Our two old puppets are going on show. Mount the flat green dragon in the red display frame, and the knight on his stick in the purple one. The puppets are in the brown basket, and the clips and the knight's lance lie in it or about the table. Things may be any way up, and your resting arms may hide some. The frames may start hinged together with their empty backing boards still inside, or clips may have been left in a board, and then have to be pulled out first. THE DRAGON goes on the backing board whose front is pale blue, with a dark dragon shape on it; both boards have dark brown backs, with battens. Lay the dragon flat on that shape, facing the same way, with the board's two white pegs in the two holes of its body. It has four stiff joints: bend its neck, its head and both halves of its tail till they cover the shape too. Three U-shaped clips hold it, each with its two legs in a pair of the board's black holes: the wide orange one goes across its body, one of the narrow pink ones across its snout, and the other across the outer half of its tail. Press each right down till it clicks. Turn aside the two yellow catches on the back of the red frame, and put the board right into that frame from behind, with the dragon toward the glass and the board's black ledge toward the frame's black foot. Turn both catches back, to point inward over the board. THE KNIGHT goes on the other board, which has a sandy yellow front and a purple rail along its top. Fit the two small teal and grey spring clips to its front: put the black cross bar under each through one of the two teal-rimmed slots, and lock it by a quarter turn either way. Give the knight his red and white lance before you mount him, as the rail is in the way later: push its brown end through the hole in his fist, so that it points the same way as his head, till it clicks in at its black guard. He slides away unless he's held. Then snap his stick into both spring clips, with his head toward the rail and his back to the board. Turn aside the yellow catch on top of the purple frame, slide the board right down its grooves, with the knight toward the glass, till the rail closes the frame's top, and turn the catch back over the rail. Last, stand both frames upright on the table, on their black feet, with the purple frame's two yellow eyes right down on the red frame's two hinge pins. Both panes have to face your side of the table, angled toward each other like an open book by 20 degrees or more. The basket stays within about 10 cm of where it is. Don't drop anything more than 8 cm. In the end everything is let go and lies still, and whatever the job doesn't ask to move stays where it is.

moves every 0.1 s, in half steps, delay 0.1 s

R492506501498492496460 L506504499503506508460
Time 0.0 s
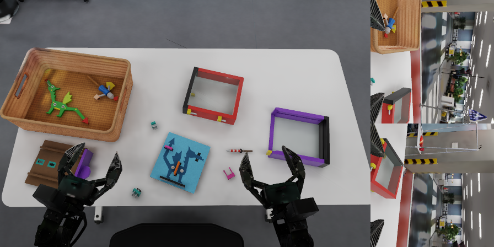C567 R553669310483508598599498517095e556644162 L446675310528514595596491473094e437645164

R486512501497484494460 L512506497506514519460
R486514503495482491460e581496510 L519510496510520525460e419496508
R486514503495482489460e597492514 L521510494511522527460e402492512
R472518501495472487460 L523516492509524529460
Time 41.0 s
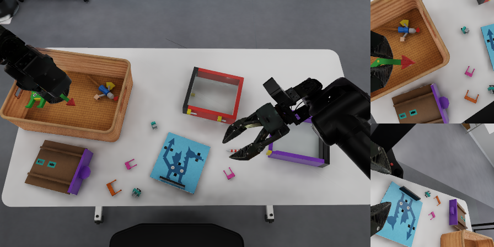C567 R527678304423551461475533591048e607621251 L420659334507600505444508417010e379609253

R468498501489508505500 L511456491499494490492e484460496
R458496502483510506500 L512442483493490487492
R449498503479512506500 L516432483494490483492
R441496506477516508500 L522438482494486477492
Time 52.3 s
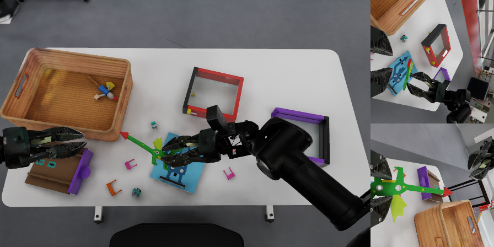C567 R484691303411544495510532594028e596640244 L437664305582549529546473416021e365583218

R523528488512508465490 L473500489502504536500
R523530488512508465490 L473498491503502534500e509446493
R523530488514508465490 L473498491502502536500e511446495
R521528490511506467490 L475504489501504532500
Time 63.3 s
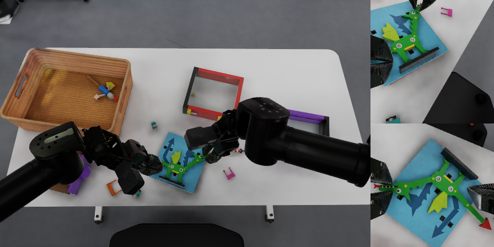C567 R519712309476597492470500595011e595616267 L483712297552585497430541442000e390637241

R492498503500530500491 L498504496
R489498505500534500491 L498504496
R485498505502534502491 L498504496
R483498504502534502491 L498504496
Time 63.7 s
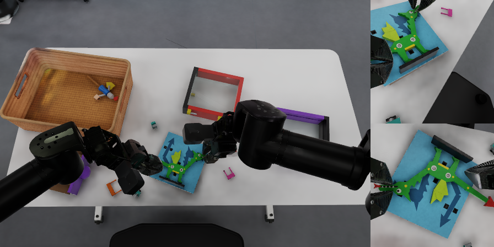C567 R518712310475597498492500600011e594619266 L483712297552585497430541442000e390637241

R482498502500534502491 L498504496
R480498502500534502491 L498504496
R480498500502532502491 L498504496
R478498500502528500491 L498504496
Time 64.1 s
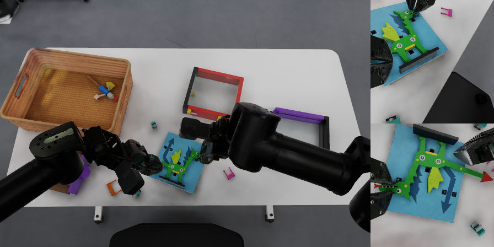C567 R515712310475597504517500599010e591626264 L483712297552585497430541442000e390637241

R482498498500522502491 L498504496
R482500498500520502491 L498504496
R484502496500522502491 L498504496
R486500499500512502491 L498504496
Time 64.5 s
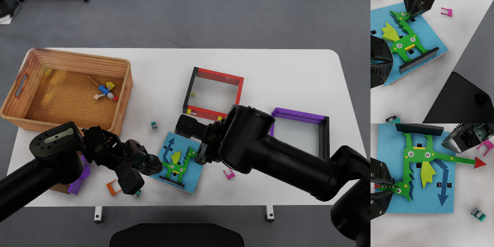C567 R512712310476597509533499594010e586633262 L483712297552585497430541442000e390637241

R494500499 L498504496
L498504496
L498504496
L498504496
L498504496
L498504496
L498504496
L498504496
L498504496
L498504496
L498504496
L498504496
R498500500 L498478500
R500500500 L498450502
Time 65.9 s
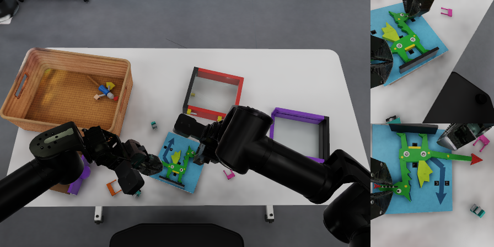C567 R512712310476597510536499593010e584636261 L483712297552585496430540442000e389637241

R500500500500500502516 L495448514501490510500
R500498500500500502516 L487462525500482520500
R506472499503502510514 L490478521498480524524
R510448503504504517506 L492488523498480524524
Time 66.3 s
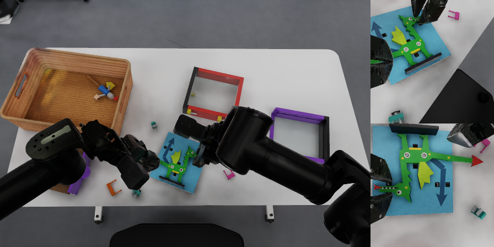C567 R512712309475596509536501593022e585635260 L480705300542591499432531434001e389636242

R511458507505504513500e539484488 L499494512499488514521
R503478512497514514476e517496492 L495496514499486514509
R506490521488526515476 L484498520496478524500
R507496527484532517483 L490494521495478526500
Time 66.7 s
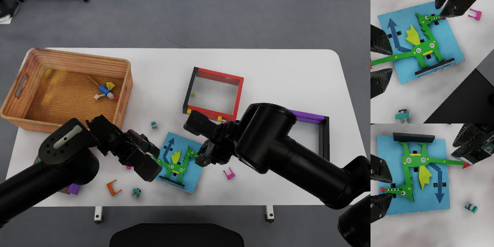C567 R513706309466594510543506590010e590635256 L477706303528596501437519425024e393638245

R502502520484530518500 L492494521496478524500
R502500516491520511500 L495498514499486514500
R501500514491518509500 L497498514499490512500
R496496516491520511500e498500502 L489500513496486516500
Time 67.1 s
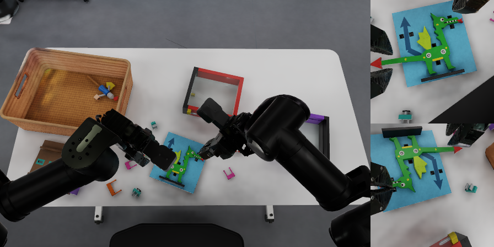C567 R514707311459591507556519580000e588639253 L475705306514599502445509417024e400640251

R502500516491520511500e504496502 L494496518496486516500
R510496519495512506500 L495498510499492510500e509482529
R506496521493516507500 L495498510499494508500e505478531
R502498518489524511500 L489496511499492512500
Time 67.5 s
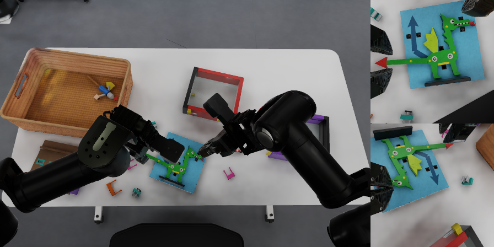C567 R514708313454589505563528572000e588640253 L473706308504600500452502412024e405640256

R502500516491520509500 L495496510499492508500
R501498514493516509500e510492503 L501498506
R501498514493516509500e516486506 L500498504e494478519
R514500518496512504500 L500496502e492478517
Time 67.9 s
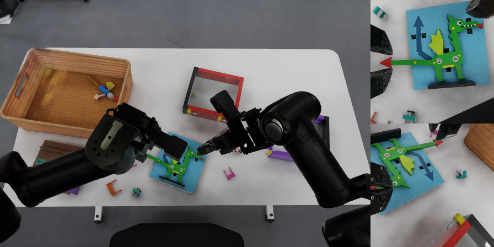C567 R513708314449586505570538561000e586641252 L472706309500600499456499410024e406638259

R507496513 L495494506
R501492512
R501492510
R501492510
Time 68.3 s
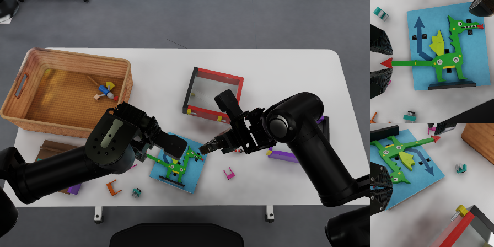C567 R514709314448585504571540558000e587641252 L472706309500600500456500410024e406636260

R501492510
R501494508
R502496504
hold
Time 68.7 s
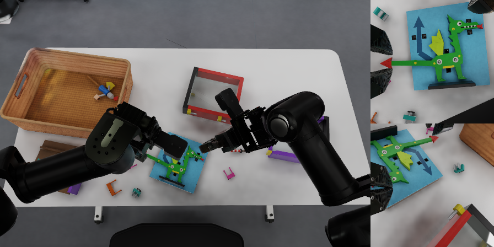C567 R514708315448585505571540558000e587640252 L472706309500600500455500410024e405636261

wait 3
R500504502 L502514498
R498508502 L502526496500498498500
R500510500498498498500 L503532492
R500508498e515478514 L501524492
